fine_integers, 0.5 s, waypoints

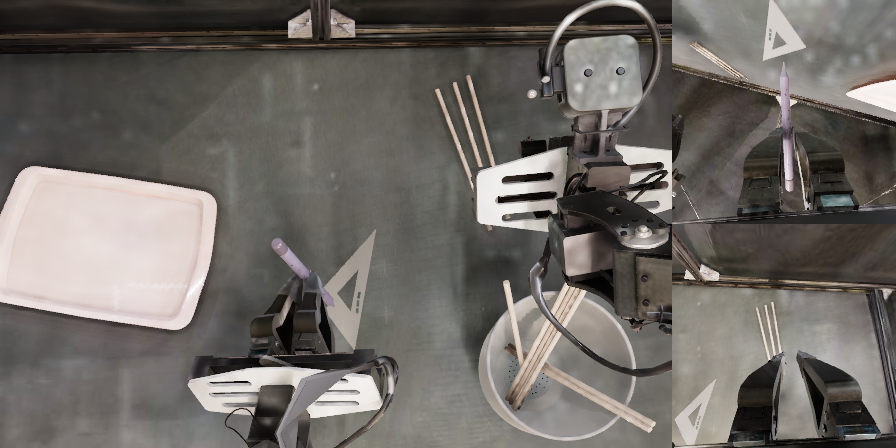R 228 -192 148, 67 0 -74, 6 -100 5, 10. L 119 13 107, 86 -14 -50, -2 95 -30, 8. Camera -7 -13 703, 29 0 -96, -1 -100 0
22777,-19209,14769,29061,1139,11211,1000,11905,1340,10720,-2078,20952,-3114,829

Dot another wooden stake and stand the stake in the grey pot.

33848,-17120,4175,31066,2829,5849,964,11911,1352,10723,-2075,20952,-3104,0
